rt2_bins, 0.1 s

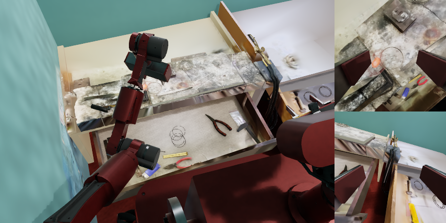R 393 -423 415, 94 0 -34, 9 -96 25, 92. L 644 98 436, 27 -22 -94, -62 -79 1, 77. Camera -33 224 1233, 53 -14 -83, -25 -97 0

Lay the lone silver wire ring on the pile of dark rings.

0 128 128 128 128 128 128 0 129 127 124 128 128 124 58
